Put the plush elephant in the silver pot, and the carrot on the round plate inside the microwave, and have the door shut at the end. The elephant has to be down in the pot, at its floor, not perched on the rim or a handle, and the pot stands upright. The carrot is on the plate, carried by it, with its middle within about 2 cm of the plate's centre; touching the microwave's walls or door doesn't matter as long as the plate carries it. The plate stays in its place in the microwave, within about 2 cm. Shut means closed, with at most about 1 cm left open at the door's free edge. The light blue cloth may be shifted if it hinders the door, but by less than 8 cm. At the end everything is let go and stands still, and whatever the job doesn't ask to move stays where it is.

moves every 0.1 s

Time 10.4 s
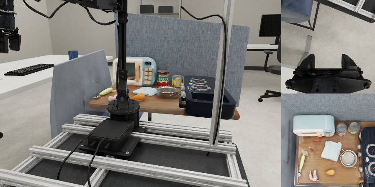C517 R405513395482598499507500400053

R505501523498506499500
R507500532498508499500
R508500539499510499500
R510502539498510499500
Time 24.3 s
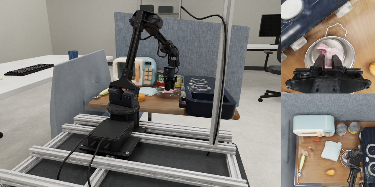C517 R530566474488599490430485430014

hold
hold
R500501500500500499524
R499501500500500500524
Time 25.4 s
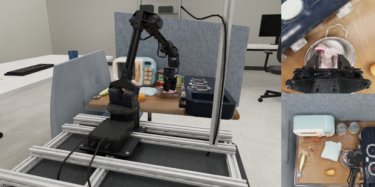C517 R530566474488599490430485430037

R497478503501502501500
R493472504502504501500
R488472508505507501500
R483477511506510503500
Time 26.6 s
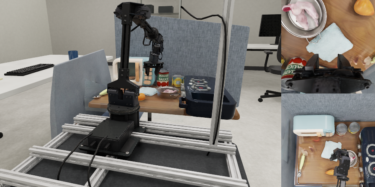C517 R509550487486596526405494470037

R475494520511514501500
R476496521510514500500
R479499523509515500500
R481500525510514499500
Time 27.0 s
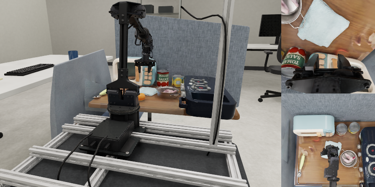C517 R501548497493590543400496493037

R483503525510514498500
R482503526509514498500
R488503516505507499500
R490504514504505498500
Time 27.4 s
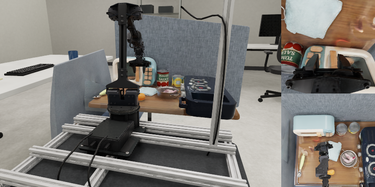C517 R496550504504585552400499510037

R493502518505508498500
R491502517504506499500
R493502515504504499500
R497502513504503499500
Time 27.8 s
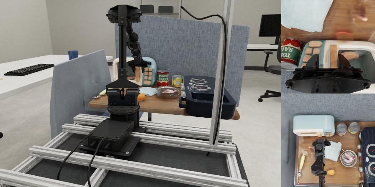C517 R495550510511582556402500519037

R497502512503502499500
R496502510502502499500
R496501509
R498500509502500500500
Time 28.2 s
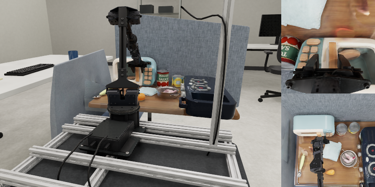C517 R494551513513581557402501521037

R500501509
R500502507502501500500
R499500505
R499499503
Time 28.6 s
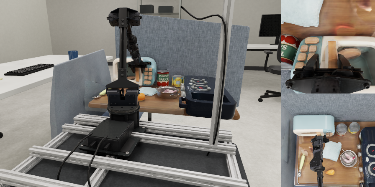C517 R494552515513580558402500522037

R499499502
R499499502
hold
R499498502
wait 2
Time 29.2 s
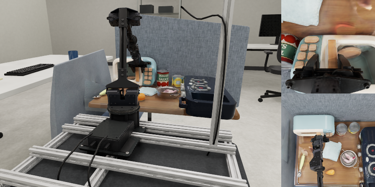C517 R495552515514580559403500522037

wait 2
R497500500500500500495
R494501501500500500495
R495500501500500500492
R498500500500499500492
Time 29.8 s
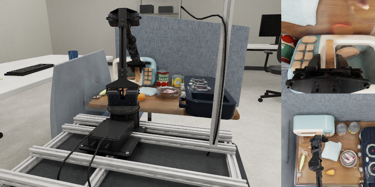C517 R493552516514579559403500522029

R499500500500500500492
R500501500499500500492
R500500499499500500492
R500500500500500500492
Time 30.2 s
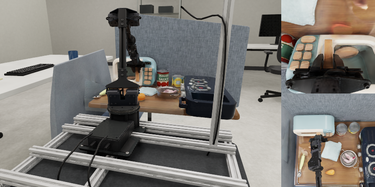C517 R492552516513579559402500522019

R501500500500500500492
R501500499499500500492
R500500499500500500495
R500500500500500500495
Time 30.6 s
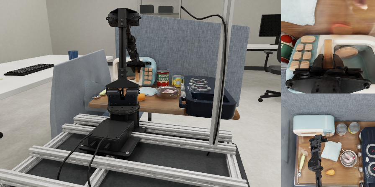C517 R492552516513579559402500522018

R497500494500505500506
R494499489500510500500
R491498484500514500500
R488500479499516500500
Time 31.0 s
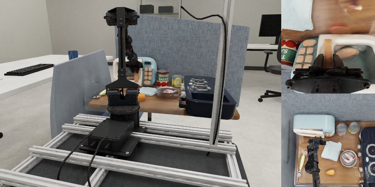C517 R490552513522579557407499537018

R486500479499517500500
R485501480499517500500
R483501481499517500500
R482501482499517499500
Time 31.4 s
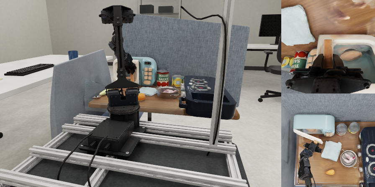C517 R485552506536579549420499560018

R480501483499517499500
R479501485499516499500
R478500487499516499500
R478500488499516499500
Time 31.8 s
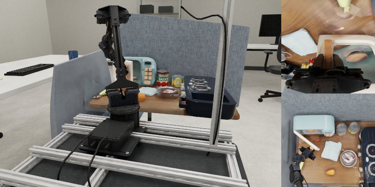C517 R477552499547580537439499579018

R477500490500516499500
R477500492500515500500
R484500495499509500500
R486499497500507500500
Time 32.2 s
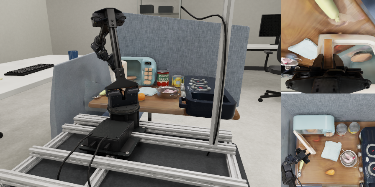C517 R471552497555579528455500589018

R485499497500508500500
R484499497500508500500
R487500498500506501500
R491499499500503501500
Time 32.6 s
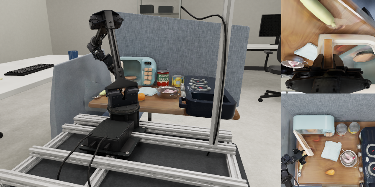C517 R468552496558579522465500594018

R491499498500503501500
R489500498500504500500
R487499498500505500500
R488499498500505501500
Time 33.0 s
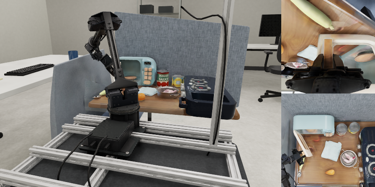C517 R465552496559578518472500596018

R491499499500503501500
R494500499
R495500499
R495499499
R495499499
R495499499
R496499499
R497500499
R497500499
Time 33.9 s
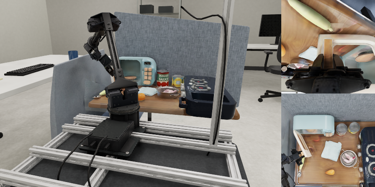C517 R464552496559579516474500597018

R498500499
hold
hold
hold
R500500500500500500518
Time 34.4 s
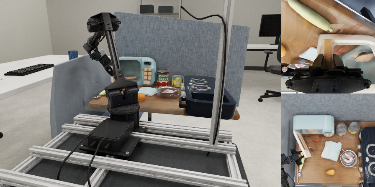C517 R463552495559579517474499596021

R500500500500500500518
R502500500500500500512
R506500501
R504500501
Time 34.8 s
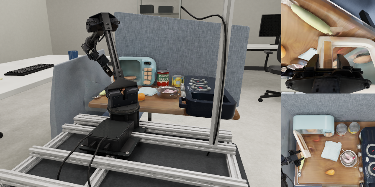C517 R462552495559579518472499596035

R503501501
hold
R498496498
R495492496
R495491491499493500518
R498490488499487501518
R499490485501483501510
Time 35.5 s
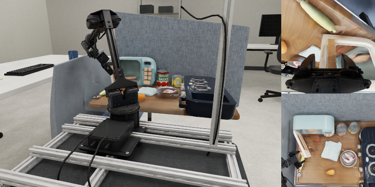C517 R462549492556580522463501593052

R500494485501481500500
R502495484500480500500
R503494485501480500500
R503493485501480500500
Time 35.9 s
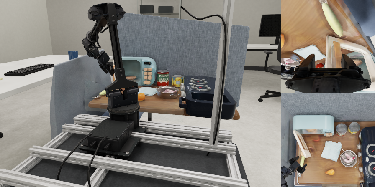C517 R462548485547581535440501580053

R503494485501480500500
R505495487501480500500
R507496487501480500500
R510498490501481500500
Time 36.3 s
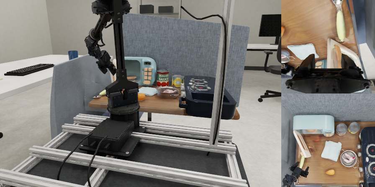C517 R462546479534582547418500558053

R512499492501481500500
R516500493500482500500
R517501493500482500500
R516503493500483501500
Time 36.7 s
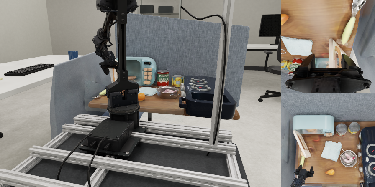C517 R468547477519581555405502531053

R516502493500483501500
R517502493500483501500
R517502493500483501500
R517502493500483501500
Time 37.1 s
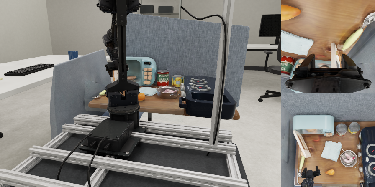C517 R473548474503583556400501503053

R517502493500483501500
R517502493501484501500
R517502493501484501500
R518502493500484501500
